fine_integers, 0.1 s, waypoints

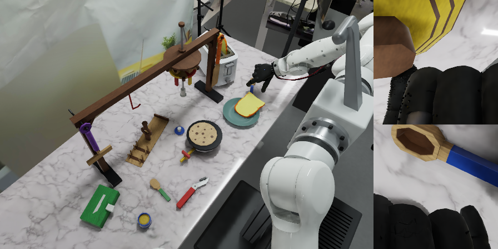R 355 -447 53, -7 17 -98, -99 -9 6, 53, tips 0 -119 215, 20 -177 206, 12 -122 113, 25 -126 115, 25 -115 98. L 304 617 75, 22 -14 -97, 54 84 0, 44, tips -23 138 195, -12 188 199, -9 130 109, -4 126 98, 9 126 85. Camera 41 551 1052, 36 -46 -81, -79 -61 0
35515,-44706,5315,-22471,20696,2601,5325,-31,-11858,21535,1981,-17692,20592,1235,-12167,11260,2522,-12580,11473,2506,-11479,9779,30414,61737,7525,8090,27714,-1033,4442,-2308,13850,19470,-1179,18774,19893,-850,13014,10903,-386,12625,9757,860,12582,8518

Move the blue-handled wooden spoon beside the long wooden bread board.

36420,-46294,5394,-23166,19871,2533,5263,-34,-11853,21537,1980,-17694,20594,1233,-12167,11259,2520,-12580,11471,2505,-11479,9778,30640,61680,9650,8188,27666,-1032,4807,-2272,13878,19461,-1138,18716,19879,-850,13014,10902,-386,12625,9757,860,12582,8519
